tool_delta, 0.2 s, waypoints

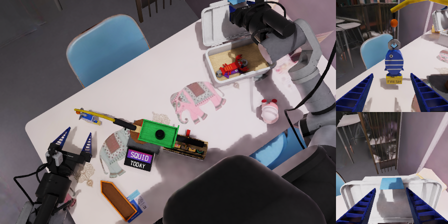R 246 768 566, -25 50 83, 96 0 30, 63. L -305 872 139, 26 18 95, 97 0 -26, 75. Camera 1014, 0 97 24, 100 0 0

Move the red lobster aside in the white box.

R499500483500500500501 L500500500500500500499
